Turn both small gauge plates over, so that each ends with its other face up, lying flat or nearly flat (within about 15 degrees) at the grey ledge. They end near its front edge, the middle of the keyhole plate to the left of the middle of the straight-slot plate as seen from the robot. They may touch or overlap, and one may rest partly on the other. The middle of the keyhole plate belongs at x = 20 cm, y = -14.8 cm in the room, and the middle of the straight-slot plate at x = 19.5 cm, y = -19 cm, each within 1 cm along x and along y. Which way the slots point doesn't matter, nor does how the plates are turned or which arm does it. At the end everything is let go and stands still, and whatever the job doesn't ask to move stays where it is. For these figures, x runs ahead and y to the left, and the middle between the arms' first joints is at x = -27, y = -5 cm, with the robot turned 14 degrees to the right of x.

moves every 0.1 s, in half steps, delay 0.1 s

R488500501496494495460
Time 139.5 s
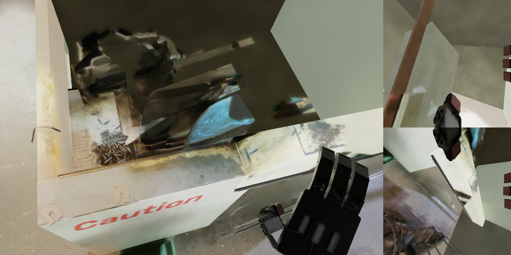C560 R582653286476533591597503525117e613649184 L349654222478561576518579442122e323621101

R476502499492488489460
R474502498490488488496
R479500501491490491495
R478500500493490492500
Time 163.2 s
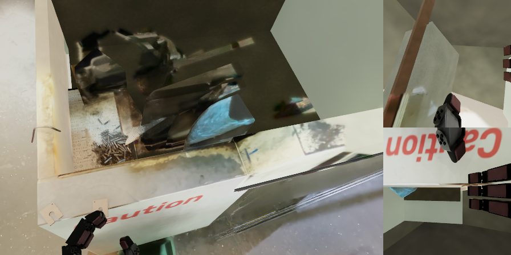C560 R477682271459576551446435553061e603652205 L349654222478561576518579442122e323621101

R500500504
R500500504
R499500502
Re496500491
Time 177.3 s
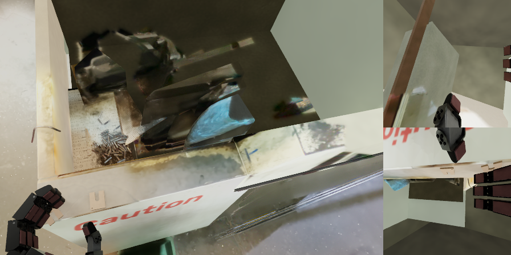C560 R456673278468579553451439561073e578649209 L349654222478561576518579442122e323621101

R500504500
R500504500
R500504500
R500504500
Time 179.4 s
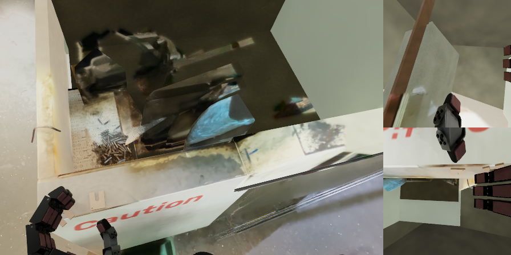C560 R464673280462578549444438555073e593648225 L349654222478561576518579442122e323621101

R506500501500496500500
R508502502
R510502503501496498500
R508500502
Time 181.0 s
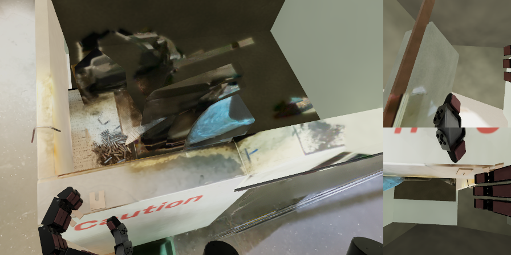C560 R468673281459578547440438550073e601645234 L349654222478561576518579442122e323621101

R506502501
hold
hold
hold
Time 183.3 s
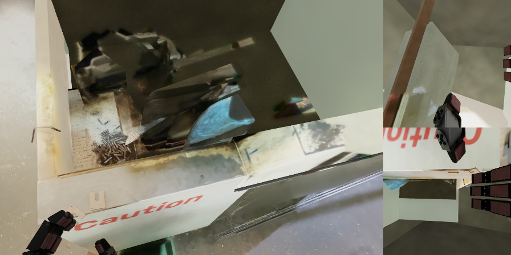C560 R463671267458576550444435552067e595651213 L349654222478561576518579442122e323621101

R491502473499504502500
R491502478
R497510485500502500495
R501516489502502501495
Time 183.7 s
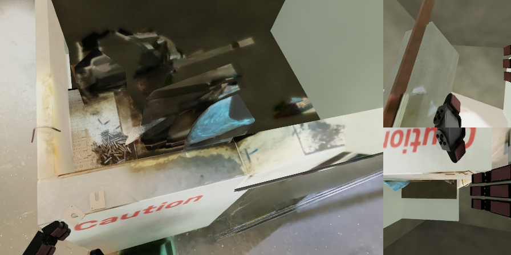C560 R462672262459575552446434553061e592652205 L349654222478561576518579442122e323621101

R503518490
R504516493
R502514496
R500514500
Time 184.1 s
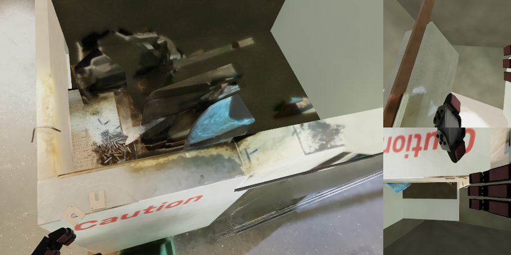C560 R463676260459575552447434553061e591652200 L349654222478561576518579442122e323621101

R500512500
R500510500
R500510500
R500510500
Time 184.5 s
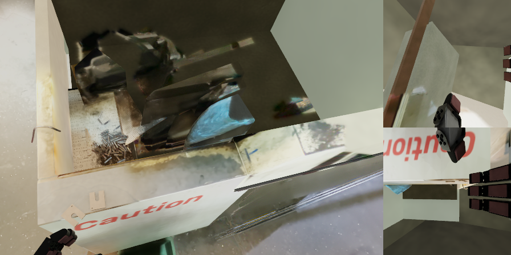C560 R463678260459575552447434553061e591652199 L349654222478561576518579442122e323621101

R500508500
R500508500
R500506500
R500506500
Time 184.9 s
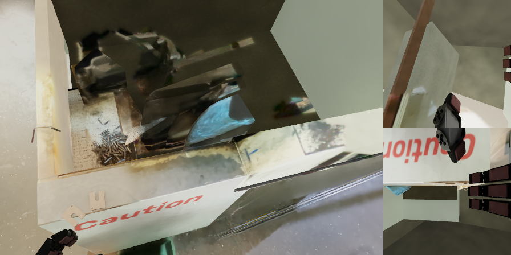C560 R463680260459575552447434553061e590652198 L349654222478561576518579442122e323621101

R500506500
R500504500
R499504502
R499504502
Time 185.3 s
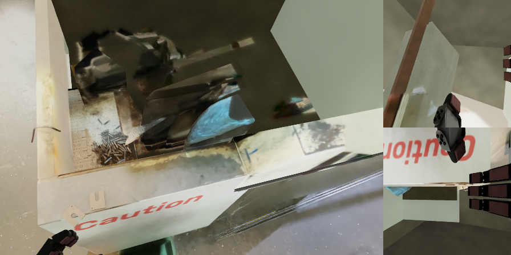C560 R463681260459575552447434553061e590652197 L349654222478561576518579442122e323621101

R499504502
R499504502
R499504502
R499504502
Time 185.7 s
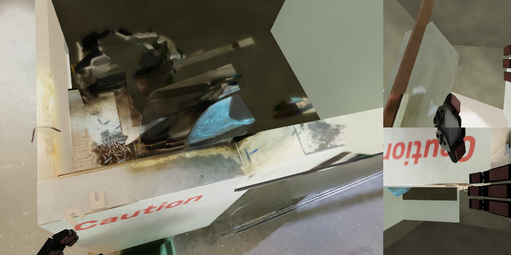C560 R462682261459575552447434553061e589651197 L349654222478561576518579442122e323621101

R499504502
R499502502
R500500504
R500500504
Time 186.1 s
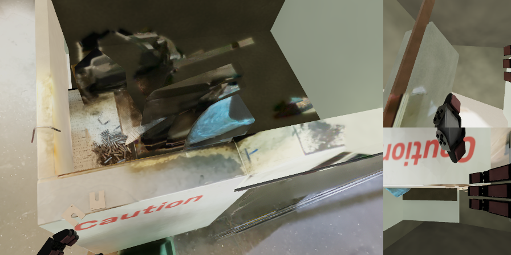C560 R462682261459575552447434553061e589651197 L349654222478561576518579442122e323621101

hold
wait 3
R498500504
R497500505
R498500504
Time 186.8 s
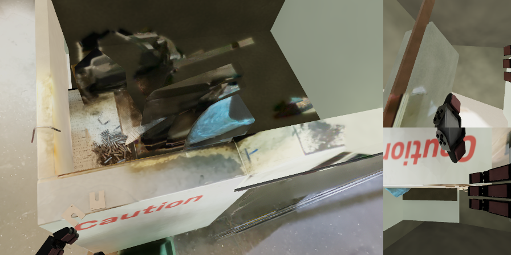C560 R462683262459575552447434553061e588651198 L349654222478561576518579442122e323621101

R498500504
R498500504
R498500504
R500500504
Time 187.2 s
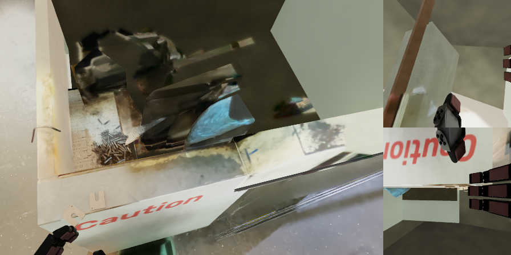C560 R462683263459575552447434553061e588651199 L349654222478561576518579442122e323621101

R499500506
R497500505
R498500504
R498500504
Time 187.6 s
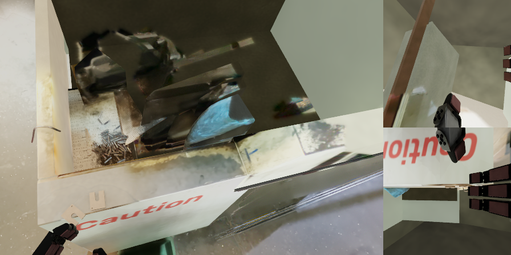C560 R461683264459575552447434553061e588651200 L349654222478561576518579442122e323621101

R498498504
R498498504
hold
hold
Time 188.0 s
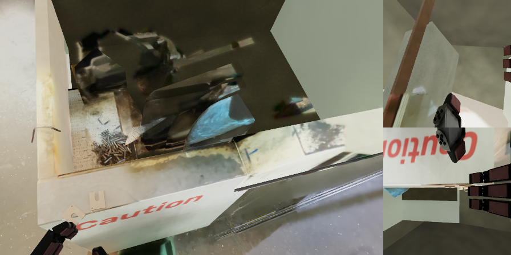C560 R461683265459575552447434553061e588651200 L349654222478561576518579442122e323621101

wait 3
R499500502
R500500504
R500500504
R499500506
R497500505
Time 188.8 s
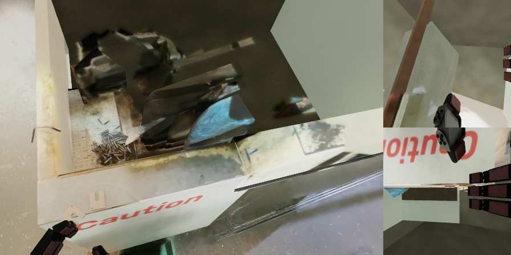C560 R461682266459575552447434553061e587651201 L349654222478561576518579442122e323621101

R498500504
R500500504
R499500506
R498500504
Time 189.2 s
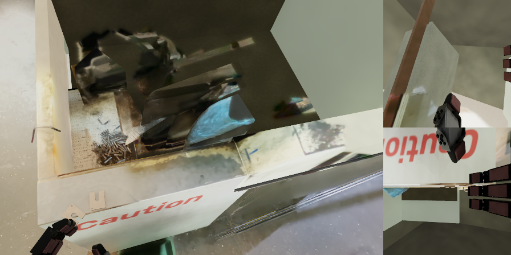C560 R461683267459575552447434553061e587651202 L349654222478561576518579442122e323621101

R499500502
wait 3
R499500502
R500500504
R500500504
R497500505
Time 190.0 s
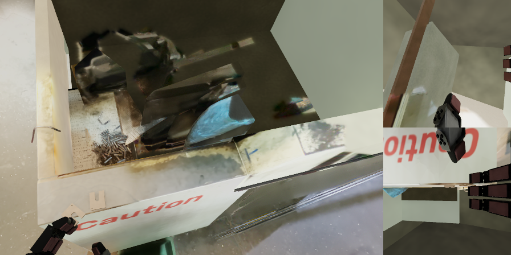C560 R460682268459575552447434553061e587651203 L349654222478561576518579442122e323621101

R497500505
R500500504
R500500504
R497500505
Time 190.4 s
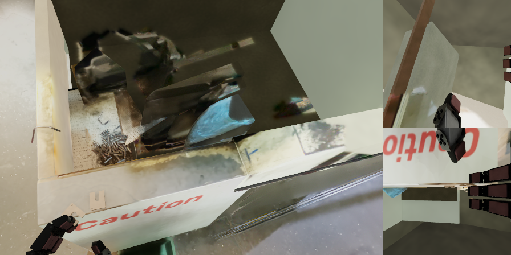C560 R460682269459575552447434553061e586651203 L349654222478561576518579442122e323621101

R498500504
hold
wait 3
R498494499487498509500
R496490495473498518500
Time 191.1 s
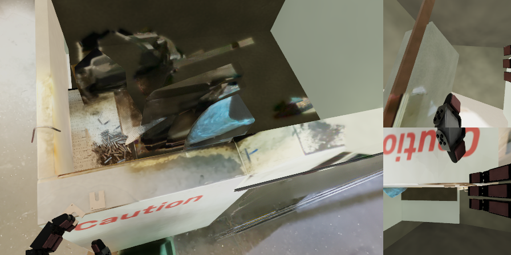C560 R460682269456576547448435556061e587651204 L349654222478561576518579442122e323621101

R496488495472500519500
R496490494472502519500
R497492496472500519500
R497492496472500519500
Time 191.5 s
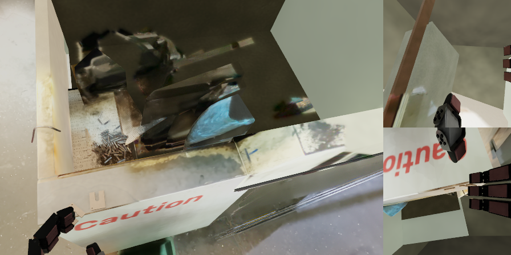C560 R458680267444577530458442570061e589651206 L349654222478561576518579442122e323621101

R499488497472500519500
R499486497471500521500
R500488500472500519500e506500496
R500488500472500519500
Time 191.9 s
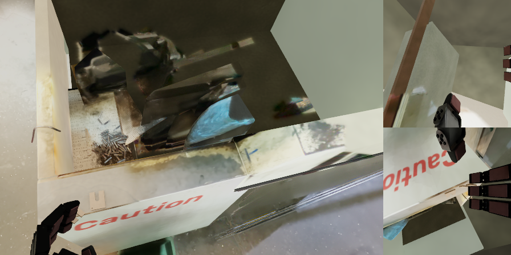C560 R458677266431572512466454582061e591651207 L349654222478561576518579442122e323621101

R502486501472502519500
R502486501470502519500
R501486503472500519500
R503486504472500519500
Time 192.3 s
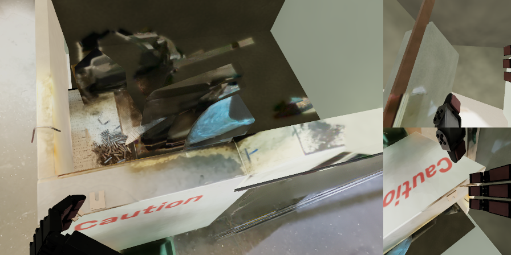C560 R458674266421561497473469591061e592651207 L349654222478561576518579442122e323621101

R504486505472500519500
R504486506471500521500
R505490507472500519500
R505490507472500519500
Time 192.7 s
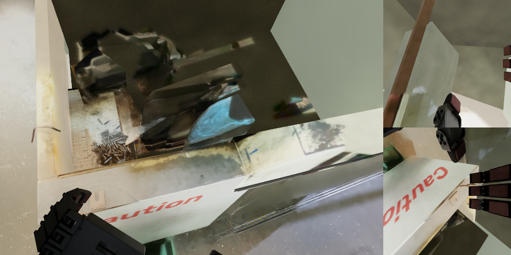C560 R458670267412545484476487596061e594651208 L349654222478561576518579442122e323621101

R504492506472502519500
R501494503472502519500
R499494502470500519500
R499494502470500519500
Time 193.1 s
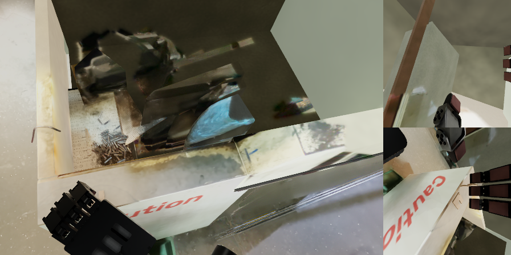C560 R458669267406526476477506597061e595651208 L349654222478561576518579442122e323621101

R503492504472500519500
R504492506472500519500
R504488509486500511500
R506486510
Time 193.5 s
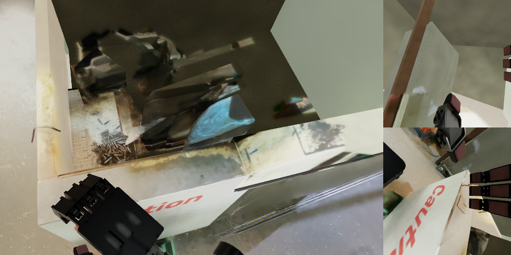C560 R459666268404509473475520595061e596651209 L349654222478561576518579442122e323621101

R509484513e505500498
R511482517e508500502
R503458513500502500512
R491436504500500500512
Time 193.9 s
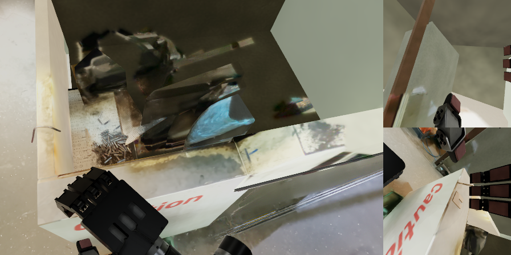C560 R460660271404510473476521595070e597651210 L349654222478561576518579442122e323621101

R493460501
R497490501
R500500500
hold
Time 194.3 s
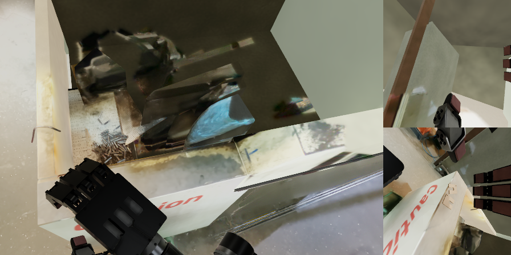C560 R459655271404509473475520595072e598651209 L349654222478561576518579442122e323621101

hold
R524482483500502500514
R546466467500502500514
R553464462
R553462462
R529480479
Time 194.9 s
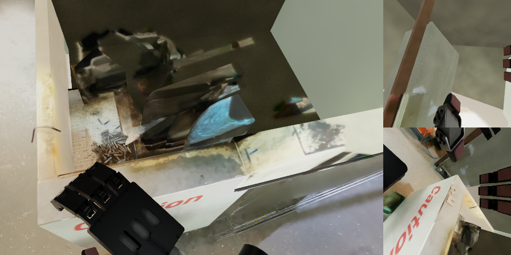C560 R470647263404509473476520595085e604651203 L349654222478561576518579442122e323621101

R506498496
hold
hold
hold
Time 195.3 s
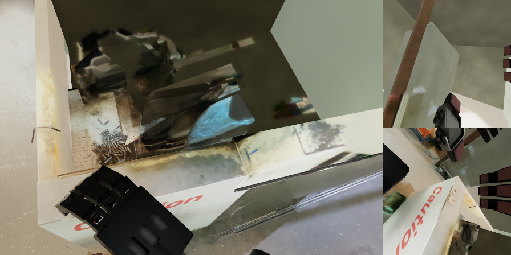C560 R471647263404509474476520595085e606651201 L349654222478561576518579442122e323621101

hold
hold
hold
hold
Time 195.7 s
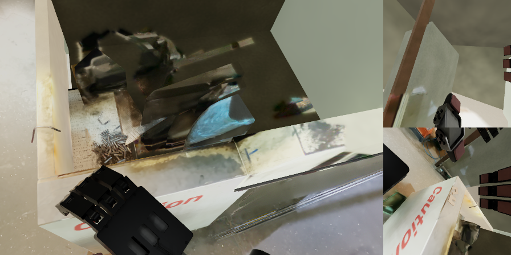C560 R471647263404509474476520595085e607651201 L349654222478561576518579442122e323621101

hold
hold
hold
hold
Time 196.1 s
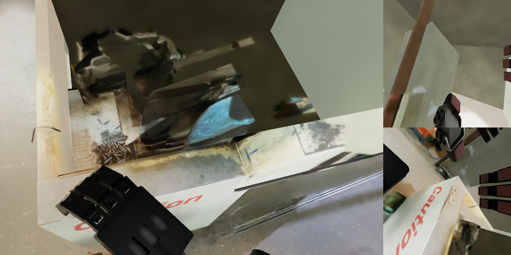C560 R471647263404509474476520595085e607651201 L349654222478561576518579442122e323621101

hold
hold
hold
hold
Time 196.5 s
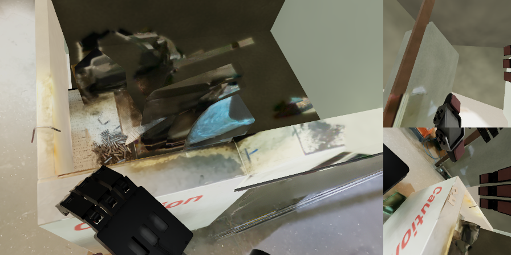C560 R471647263404509474476520595085e607651201 L349654222478561576518579442122e323621101

done
